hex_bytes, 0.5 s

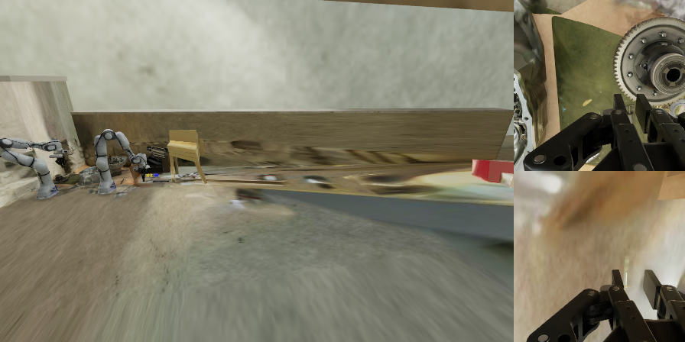R -1416 1187 2728, -7 99 -10, -32 7 94, 27. L -2391 1015 2754, 0 100 0, -98 0 -19, 17. Camera 1229, 0 36 93, 100 0 0

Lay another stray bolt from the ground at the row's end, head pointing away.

7FC7FD83B800800800B32800800800800800800CD6
